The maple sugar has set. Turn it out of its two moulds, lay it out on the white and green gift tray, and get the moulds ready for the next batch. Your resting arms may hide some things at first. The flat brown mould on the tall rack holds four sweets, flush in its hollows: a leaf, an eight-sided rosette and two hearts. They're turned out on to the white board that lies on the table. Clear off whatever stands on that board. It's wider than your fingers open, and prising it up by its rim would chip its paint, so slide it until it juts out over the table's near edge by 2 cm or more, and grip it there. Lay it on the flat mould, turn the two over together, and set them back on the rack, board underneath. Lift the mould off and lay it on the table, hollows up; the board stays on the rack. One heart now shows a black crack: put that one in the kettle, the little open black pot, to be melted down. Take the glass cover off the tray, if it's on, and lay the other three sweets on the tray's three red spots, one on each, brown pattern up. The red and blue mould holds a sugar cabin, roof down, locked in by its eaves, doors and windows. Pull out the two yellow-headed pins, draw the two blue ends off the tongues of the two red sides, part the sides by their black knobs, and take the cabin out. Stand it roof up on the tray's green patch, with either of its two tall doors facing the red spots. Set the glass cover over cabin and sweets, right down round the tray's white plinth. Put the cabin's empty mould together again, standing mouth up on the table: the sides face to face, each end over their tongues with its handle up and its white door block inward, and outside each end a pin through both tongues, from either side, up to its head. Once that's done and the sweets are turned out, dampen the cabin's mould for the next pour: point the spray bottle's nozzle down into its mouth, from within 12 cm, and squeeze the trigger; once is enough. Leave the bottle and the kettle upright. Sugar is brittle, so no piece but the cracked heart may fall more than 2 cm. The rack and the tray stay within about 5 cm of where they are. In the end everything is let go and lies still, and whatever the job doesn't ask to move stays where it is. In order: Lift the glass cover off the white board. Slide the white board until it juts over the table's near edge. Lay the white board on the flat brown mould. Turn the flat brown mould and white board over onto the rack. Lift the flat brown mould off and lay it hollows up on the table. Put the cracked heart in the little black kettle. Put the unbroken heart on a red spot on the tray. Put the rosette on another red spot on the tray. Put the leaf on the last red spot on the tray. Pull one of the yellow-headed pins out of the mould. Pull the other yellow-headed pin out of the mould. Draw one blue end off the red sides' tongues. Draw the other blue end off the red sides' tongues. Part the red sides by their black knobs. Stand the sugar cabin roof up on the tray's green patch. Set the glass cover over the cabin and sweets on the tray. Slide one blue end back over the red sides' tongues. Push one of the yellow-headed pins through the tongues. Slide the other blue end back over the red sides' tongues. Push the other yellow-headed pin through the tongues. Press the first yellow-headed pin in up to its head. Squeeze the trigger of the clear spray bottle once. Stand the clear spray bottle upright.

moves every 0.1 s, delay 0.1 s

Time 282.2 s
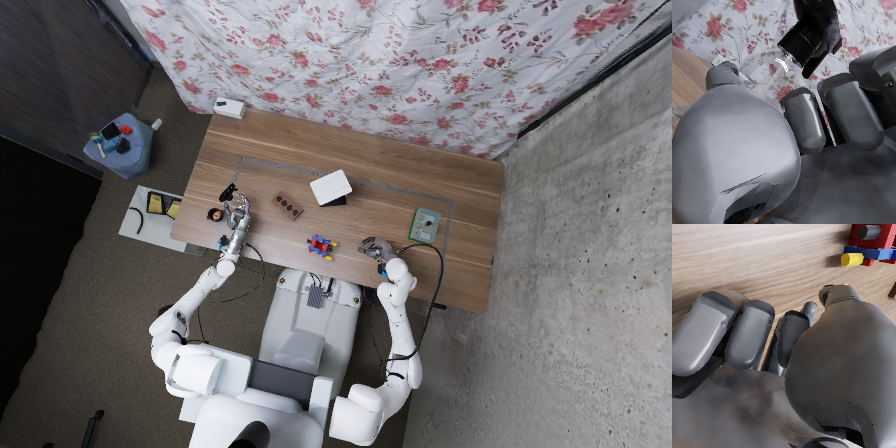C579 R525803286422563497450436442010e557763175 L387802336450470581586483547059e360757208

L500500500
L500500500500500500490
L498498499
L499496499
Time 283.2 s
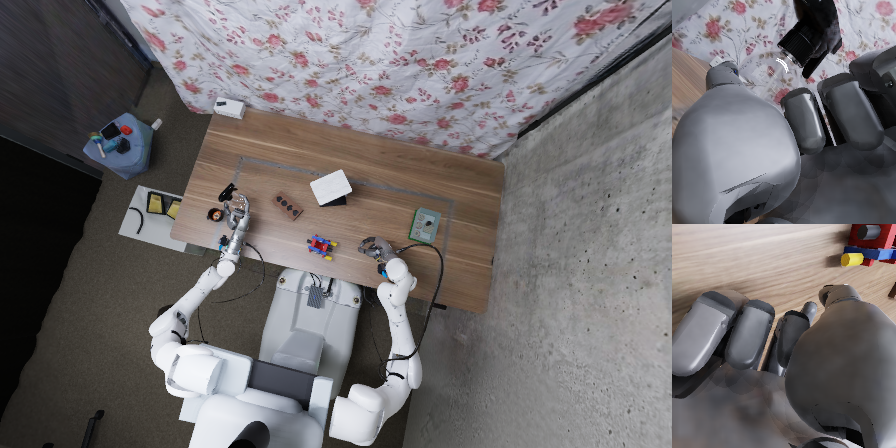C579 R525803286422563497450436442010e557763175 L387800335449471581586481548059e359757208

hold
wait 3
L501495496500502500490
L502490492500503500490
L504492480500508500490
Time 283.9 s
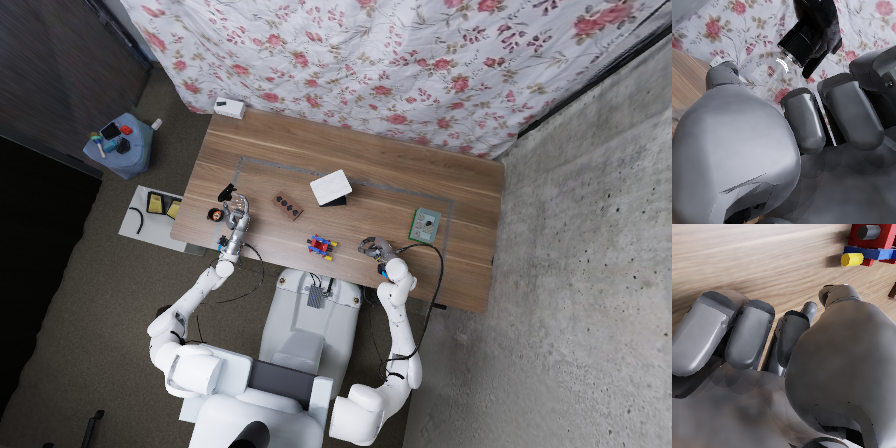C579 R525803286422563497450436442010e557763175 L387799334450471581587481547059e358756207

L505498473500511500490
L502504479499508501490
L502505482499506501490e491490501
L503502482500507500490e492490502
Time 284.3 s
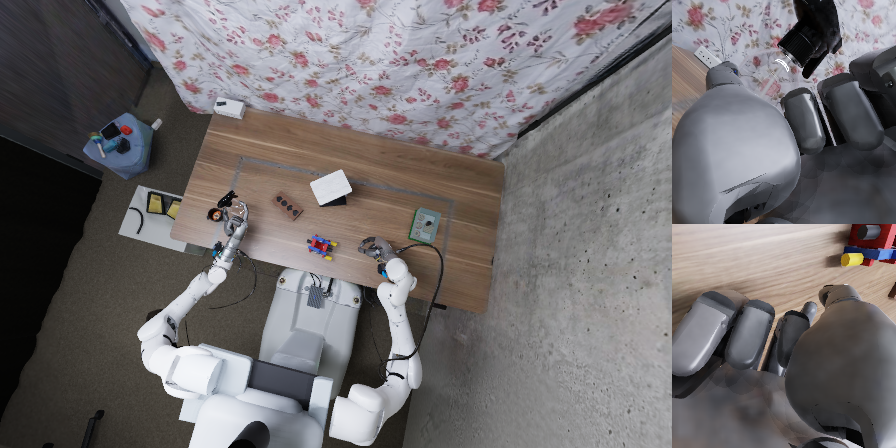C579 R525803286422563497450436442010e557763175 L388798327459471586591481537059e353751205

L503501484500507500490
L502500488500505500490
L502502490499504501490
L502504491499503501490
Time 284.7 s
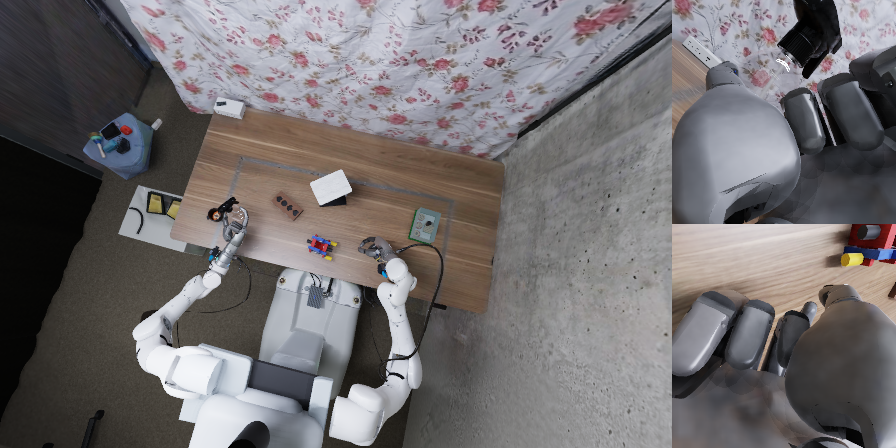C579 R525803286422563497450436442010e557763175 L389798321466471589594481529059e351749205

L502504492500503500490
L503505492500503500490
L503505493500503500490
L503504494
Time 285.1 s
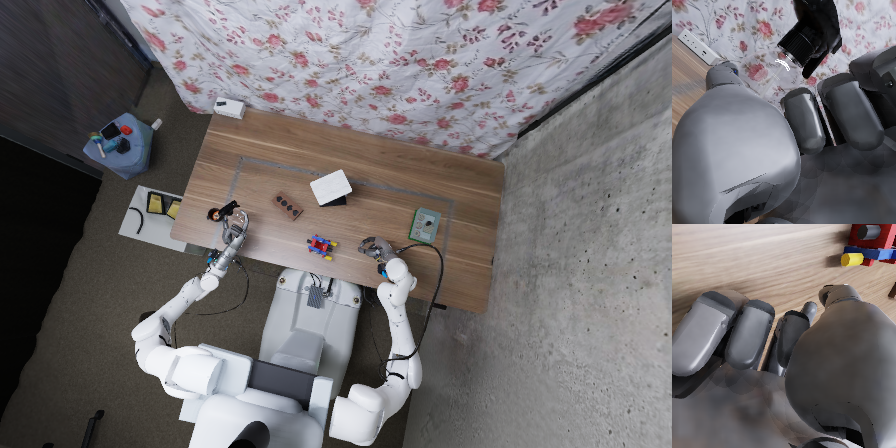C579 R525803286422563497450436442010e557763175 L389799318470470591595482525059e351748205

L502503496
L502501498
hold
hold
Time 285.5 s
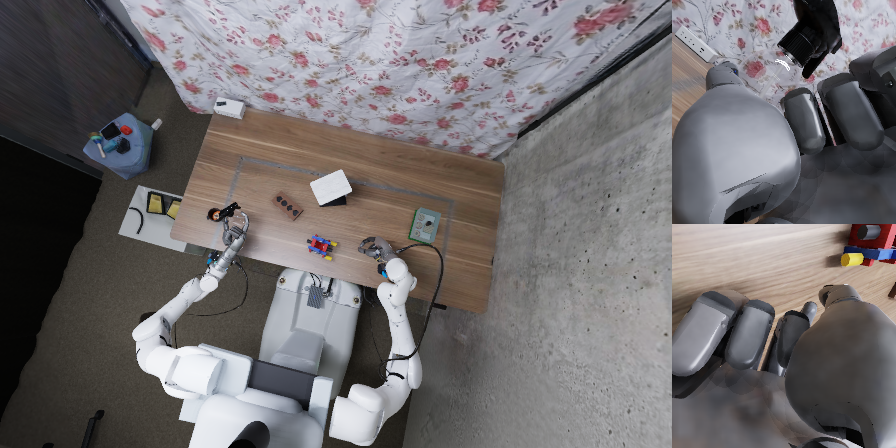C579 R525803286422563497450436442010e557763175 L390800317471470591595482524059e351749204

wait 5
L500503500
L500506500
L500505501
L501504502
L501505502
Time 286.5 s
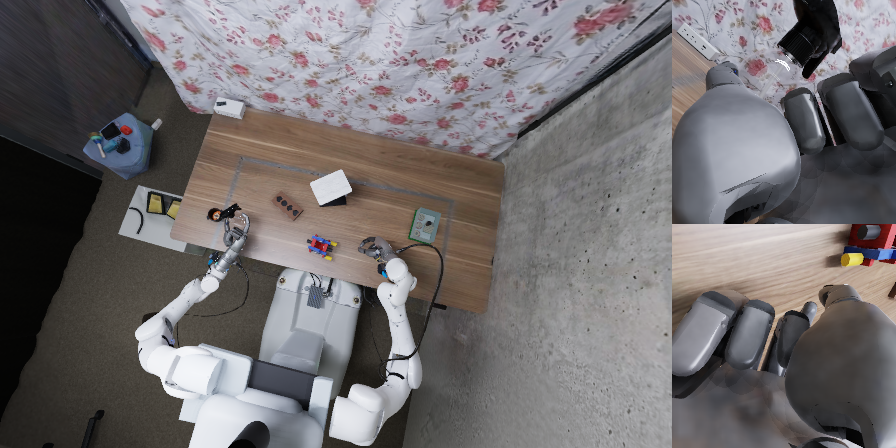C579 R525803286422563497450436442010e557763175 L390802317471471591595482524059e352751204

L501504502
L500504502
L500505502
L500504501
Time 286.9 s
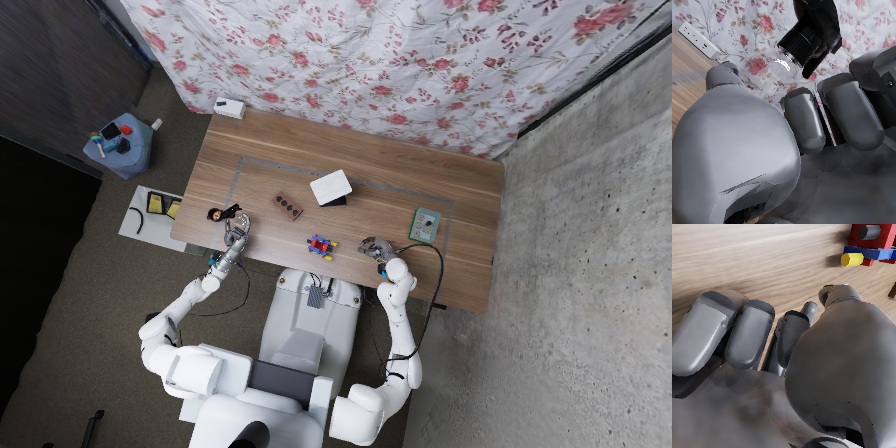C579 R525803286422563497450436442010e557763175 L390804317471471591595482524059e354752205

L501503501
L501503502
L501504502
L500504502
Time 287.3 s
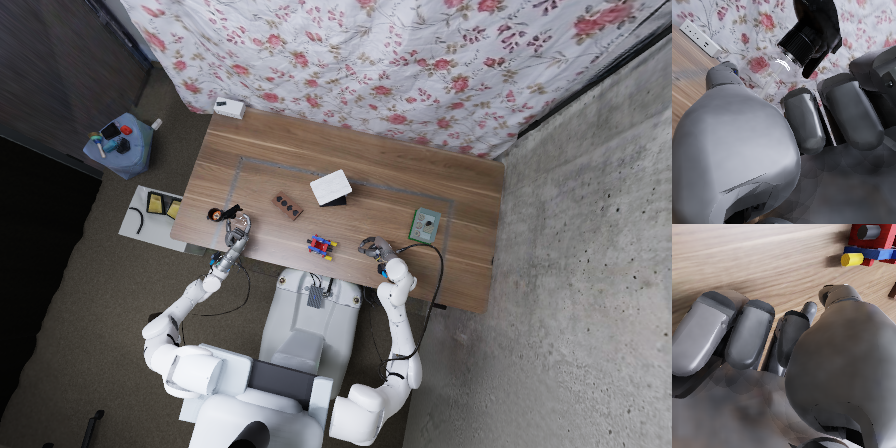C579 R525803286422563497450436442010e557763175 L390806317471471591595482524059e356754205

L500503501
L501503500
L501503500
L500503500
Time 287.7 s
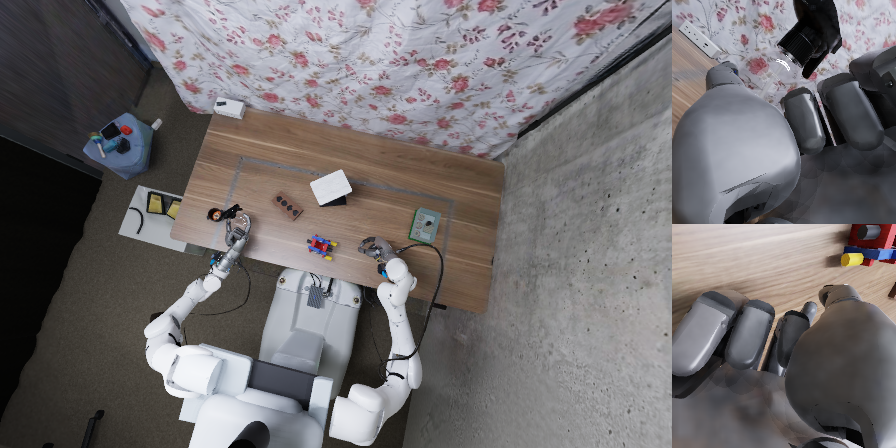C579 R525803286422563497450436442010e557763175 L390806317471470591595481524059e357755205

L500503500
L500503500
L500503500
L500503500
L500502500499501500535
L500502499499501500535
L501503499499500501526
hold
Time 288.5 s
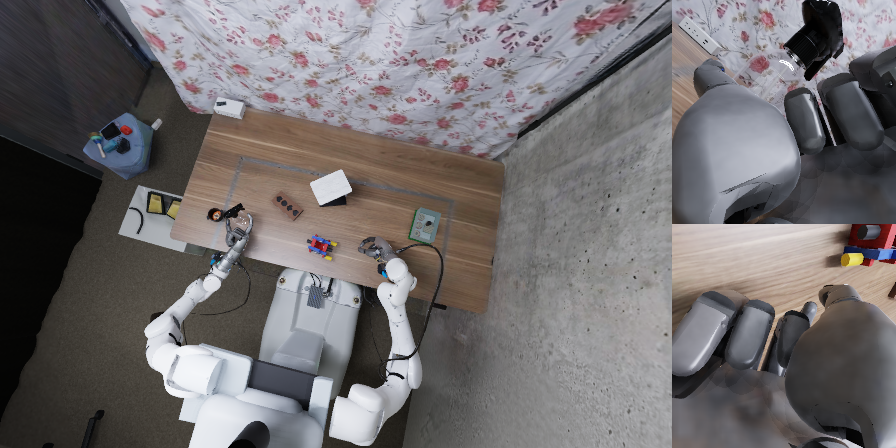C579 R525803286422563497450436442010e557763175 L391807317472471591595482524086e357755205

L499498501
L498498500
hold
hold
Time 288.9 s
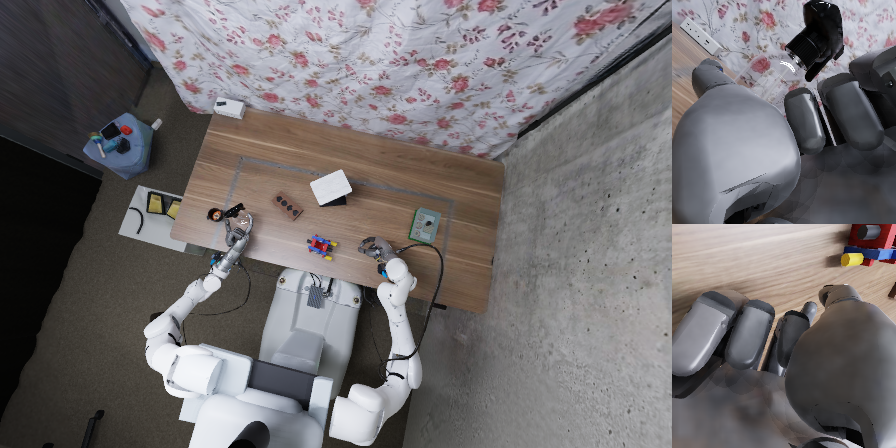C579 R525803286422563497450436442010e557763175 L390807317471471591595482524087e356755205

hold
L502498493500500499500
L505497485500501497500
L508497477499501496500
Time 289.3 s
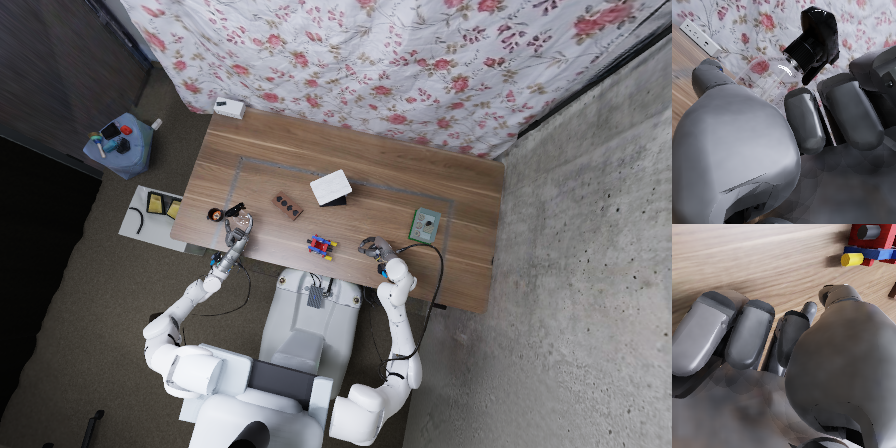C579 R525803286422563497450436442010e557763175 L391806316471471591595480524087e355754204

L508497473498501496500
L508488472495501493500
L507479472493502491500
L507467475491503488500
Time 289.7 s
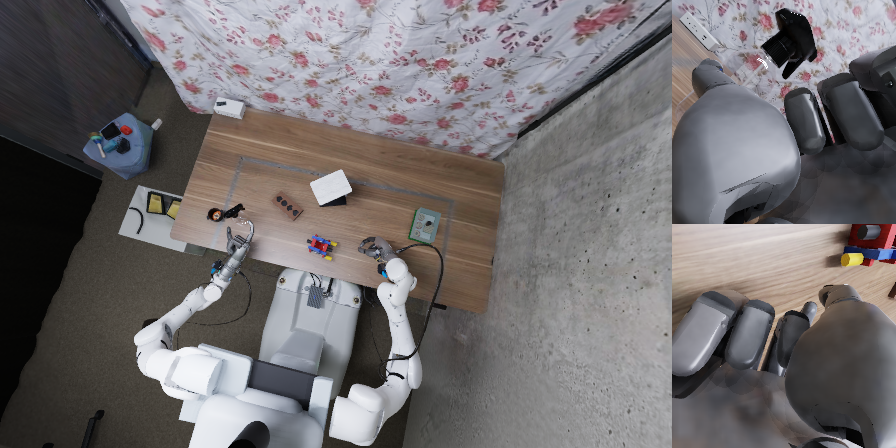C579 R525803286422563497450436442010e557763175 L393801307469477592593473525087e350749199

L507463477490504486500e471451496
L506476485494504492500e483469497
L505494490497503498500
L501503495
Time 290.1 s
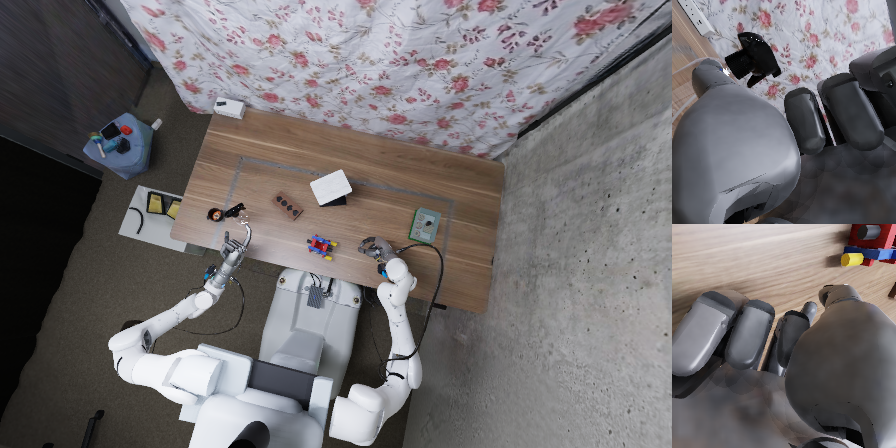C579 R525803286422563497450436442010e557763175 L395790301470490595589461525087e342735198

L501501499
hold
hold
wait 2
R500500500500500500540
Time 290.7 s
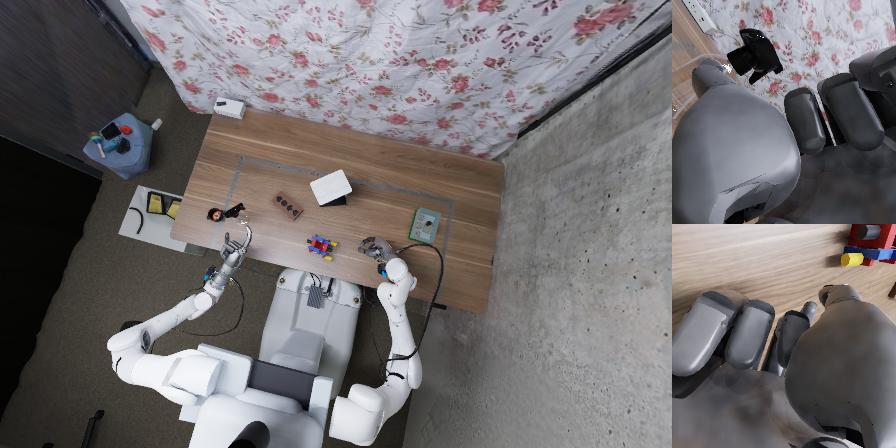C579 R525803286422563497450436442010e557763175 L395790300470491595589462525087e341735198

R500500500500500500540
R500500500500500500540
R500500500500500500523
R500500500500500500510
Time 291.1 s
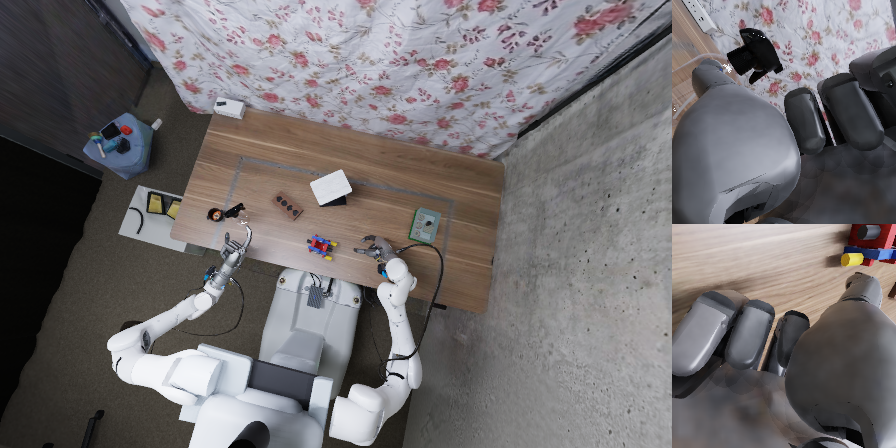C579 R525803286422563497450436442062e557763175 L395790300470491595589462525087e341735198

hold
hold
hold
hold
